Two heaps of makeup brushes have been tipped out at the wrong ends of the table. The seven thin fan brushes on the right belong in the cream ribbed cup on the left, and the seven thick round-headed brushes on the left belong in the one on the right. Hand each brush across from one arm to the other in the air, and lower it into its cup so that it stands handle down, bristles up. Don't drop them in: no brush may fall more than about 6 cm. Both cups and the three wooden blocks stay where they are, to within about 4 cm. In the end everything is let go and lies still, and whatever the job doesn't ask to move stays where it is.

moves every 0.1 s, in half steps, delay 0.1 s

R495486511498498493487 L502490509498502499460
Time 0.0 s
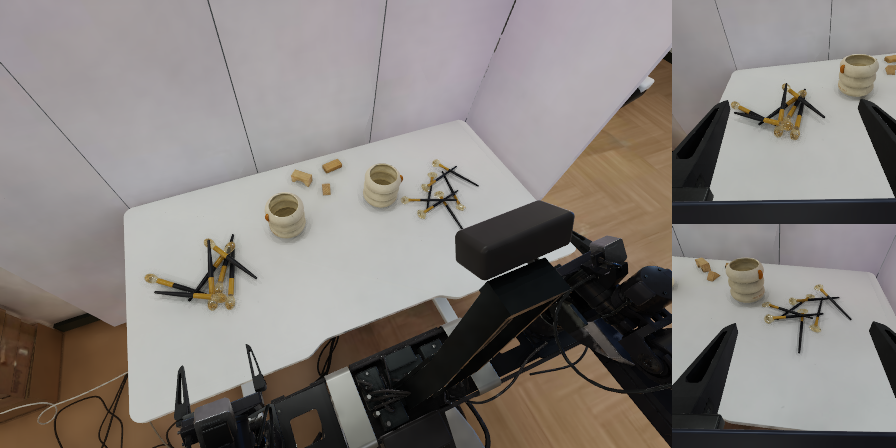C556 R604641339458510590590494543098 L454637280464501593593510535098

R488472522497498487487 L502484517496504499460
R479464538493496479492 L501478527494506498460
R480464549490498476500 L501472534492510498471
R478472558486496477500 L499474539490510497483
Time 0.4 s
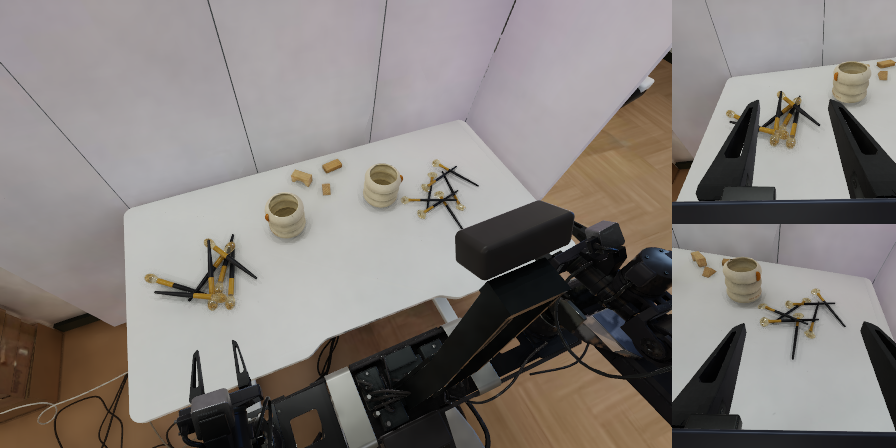C556 R601635345457517589588484545085 L454631285468501595594510531042

R477478562485494479500 L504476545490512497494
R476490566485494479500 L501482548490510497500
R483494570484498481500 L496486551490508497500
R479504569484492481500 L498492553488510497500
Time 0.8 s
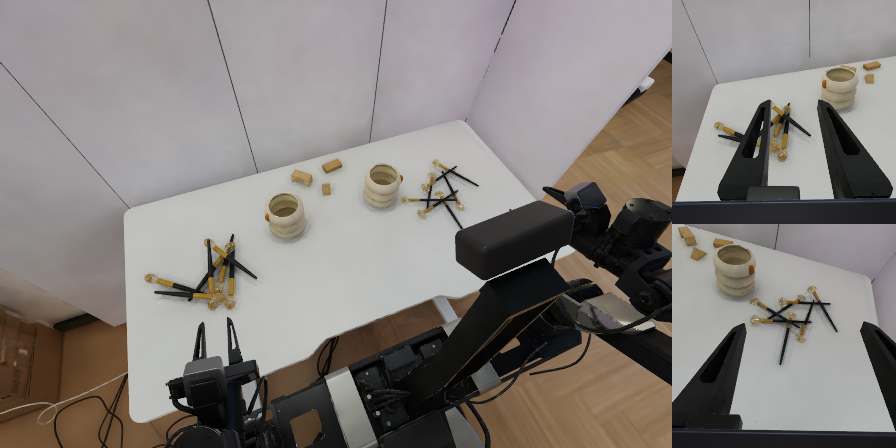C556 R597631358458531585584477550085 L454626294476505597597510523037

R479508569484492483500 L502496554488512497500
R485516570483496485500 L502500554490510497500
R483518570485494486500 L501504556490510497500
R485522569485492487500 L503510557488510497500
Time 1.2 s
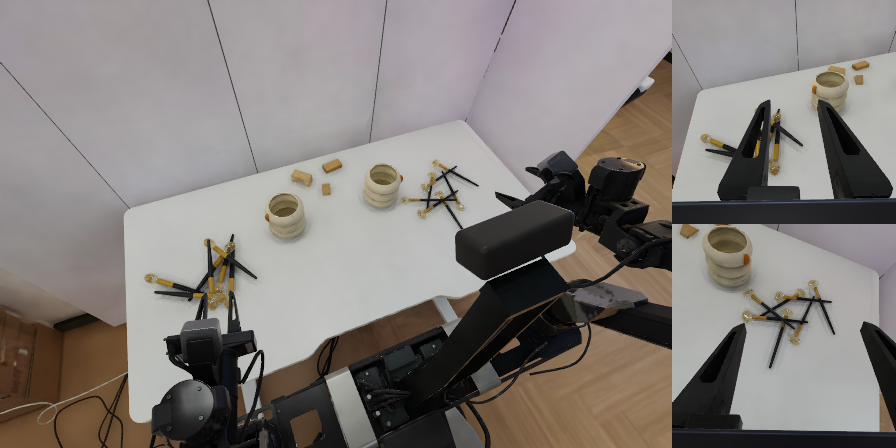C556 R594633371458544580578473556085 L455624304483509598598509516037

R488526567485492487500 L502514554488508497500
R490530568485494487500 L503518555488510497500
R488532565484494489500 L503522555488510497500
R491536564484494491500 L504526553490510497500
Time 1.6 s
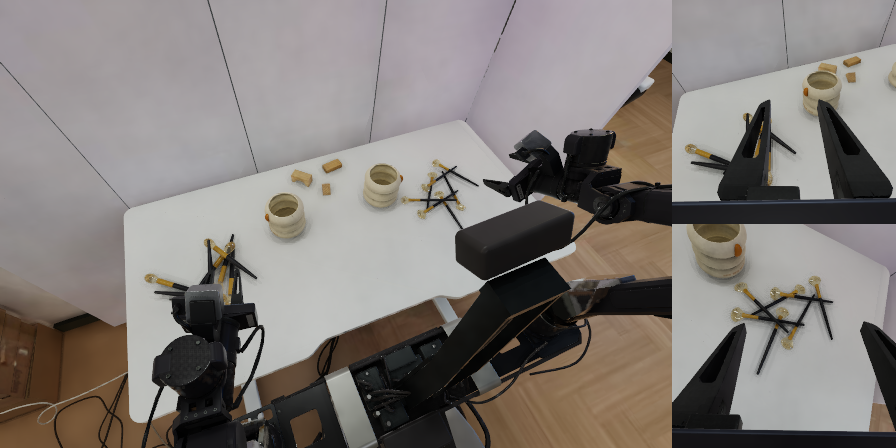C556 R591637384458554573573472562085 L455625314489515598599508510037

R493538564482494491500 L506528552490510497500
R493542562482492491500 L507534550488510497500
R493542562484492491500 L508536548488510497500
R496546559483494493500 L506538545488510497500
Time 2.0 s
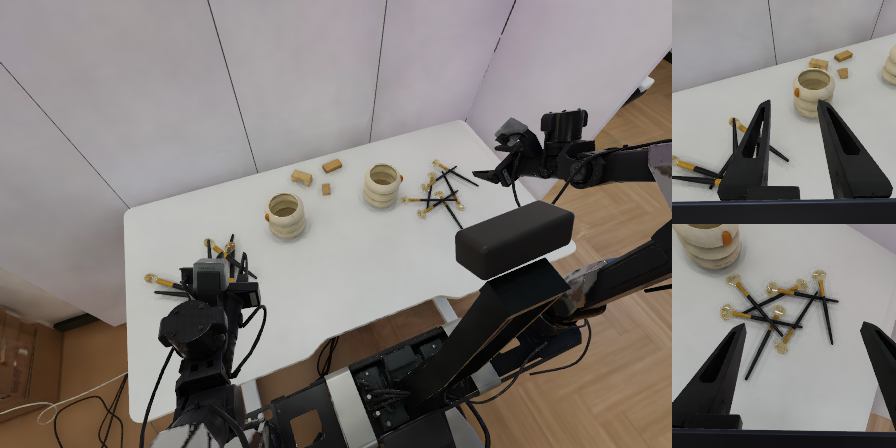C556 R590644396459564565569475568085 L456629324496520598600507503037

R497546557483494493500 L507542543488510497500
R497548555483492493500 L507544541490508497500
R497548557483492493500 L509546542490508497500
R499552556481492495500 L512550539488508497500
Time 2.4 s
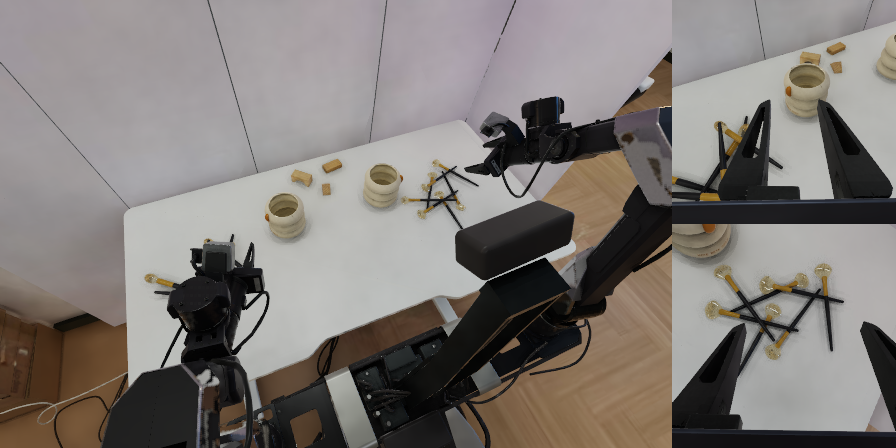C556 R590653406459573555564480574085 L457636332502524597600505497037

R500552554480492497500 L511550536488508497500
R502554552480494497500 L512550532488510497500
R503554549482494497500 L511550528490508497500
R502536532488494497500 L507534519492504498500
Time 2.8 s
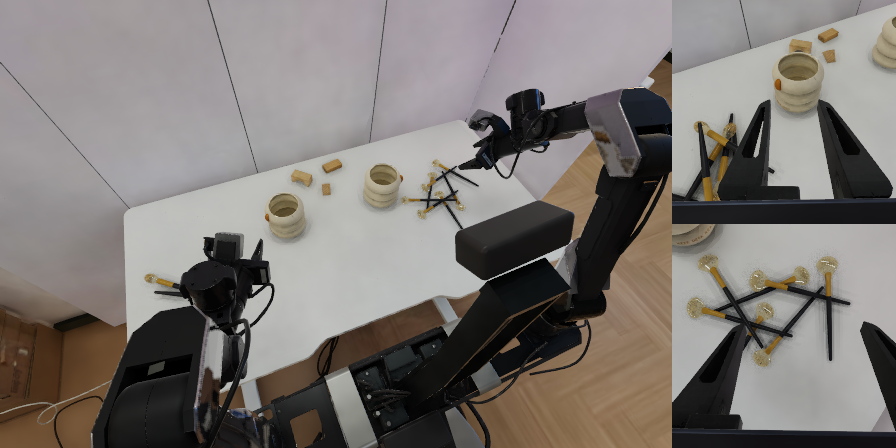C556 R590662416459580543560488579085 L459644339507529595600503492037

R501532525490496499500 L507534512492504498500
R499528525490496499500 L507528512494506498500
R501532525490496499500 L507532512494506498500
R501530519490496499500 L506528510494504498500
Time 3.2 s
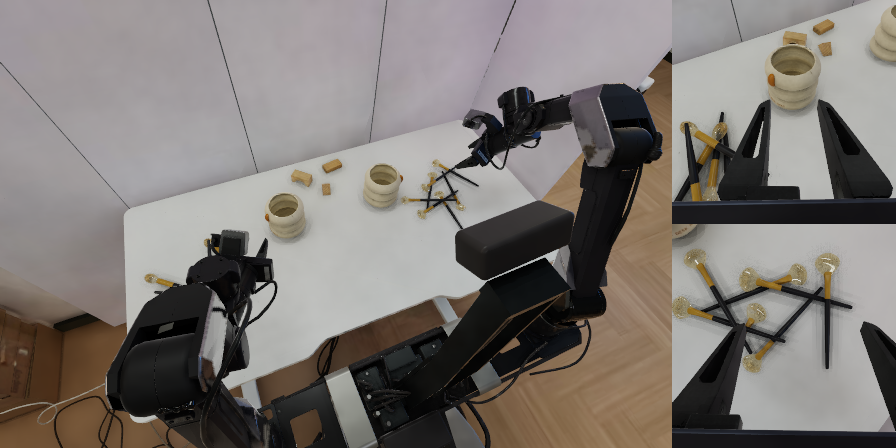C556 R591668421459583536558494581085 L460649341510532594599501489037

R501516511494496498500 L505518505
R502512509496496499500 L505514504
R500514508496498501500 L505512504
R499516510494498500500 L503516503496502501500
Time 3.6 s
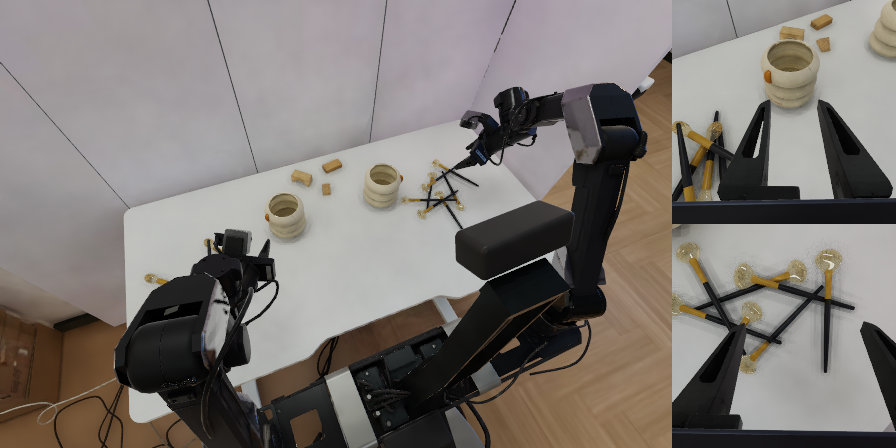C556 R591670423458585533557496582085 L461651343511532594599501488037

R500518508494498500500 L503518503
R499516510496496499500 L503516503
R501516511496496499500 L503516503496502499500
R500512506 L502512501
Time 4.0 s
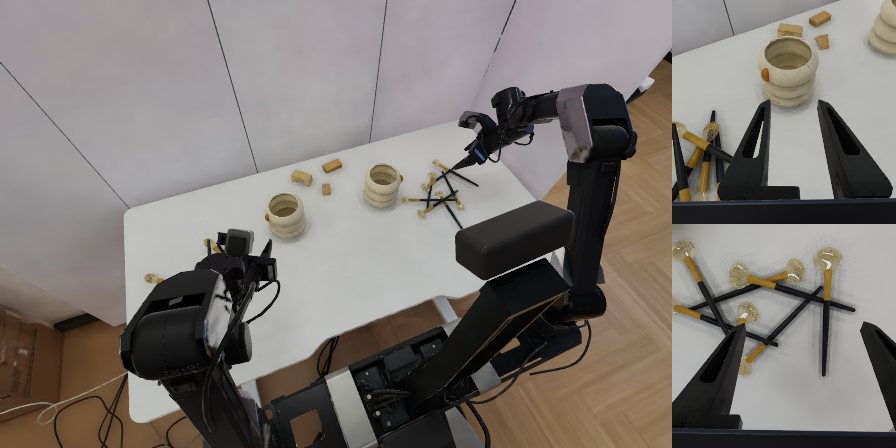C556 R591672425458586529556499583085 L461653344512534593599501487037

R499508502 L501508498
R498504499 L501506498
L501506498
L501506498
L501506498
L501506498
hold
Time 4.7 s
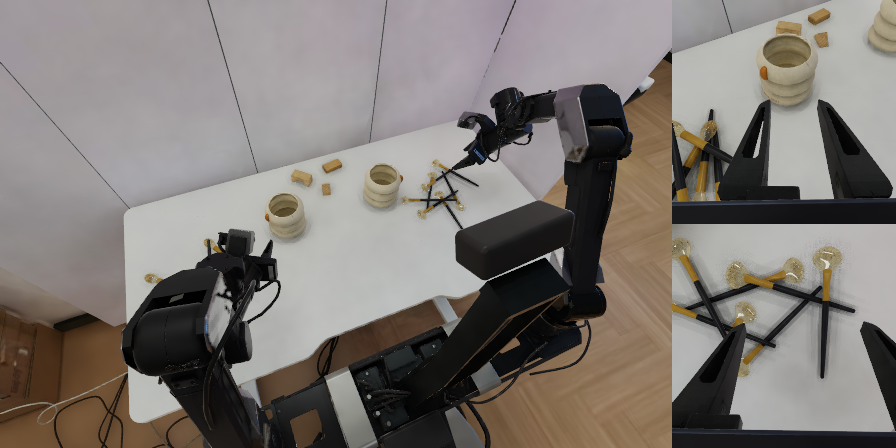C556 R591673425458586529555499583085 L462653344513534593599500486037

hold
hold
hold
R505514504494500492460
R512528508490500485460
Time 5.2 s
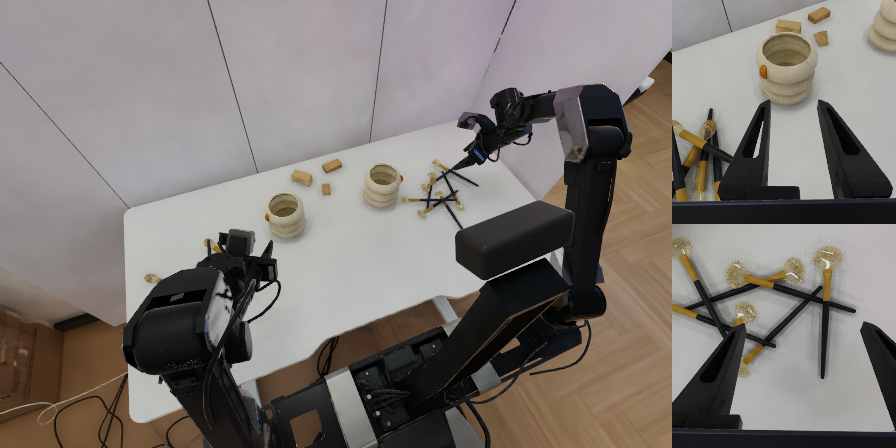C556 R592674425459587527555500583072 L462653344513534593599500486037

R518540511487500480460
R518544511486498477472
R517544513484498477484
R515544514484498477494
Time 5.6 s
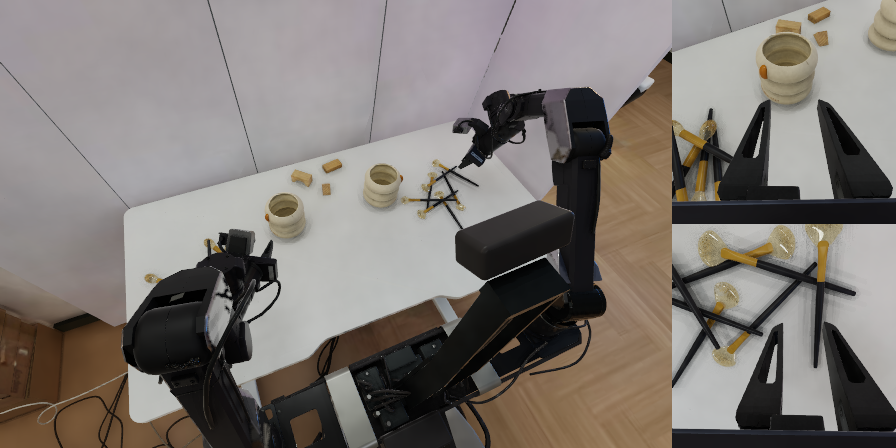C556 R596682427473595518555500583026 L462654344513534593599500486037

R515542514486498477500
R513542514487498478500
R507540512492500485500
R501540511496500493500
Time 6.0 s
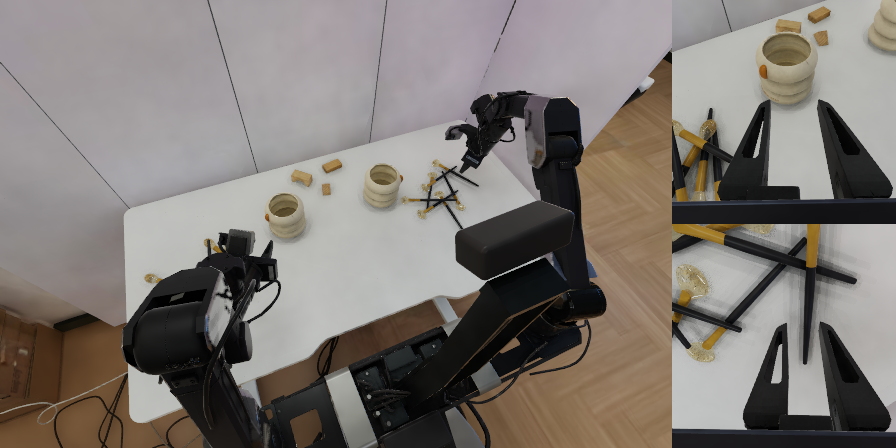C556 R599690429486599509555500584024 L462654344513534593599500486037

R498536506
R497534503
R495532503
R496534501
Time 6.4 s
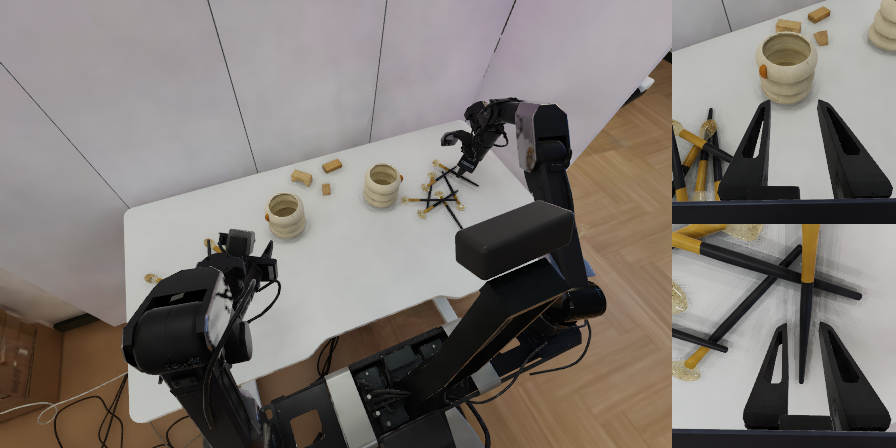C556 R599696430487599508554500584024 L462654344513534593599500486037

R496522499501500498476
R499510498499500498476
R497502495499500498488
R497502497498500499494
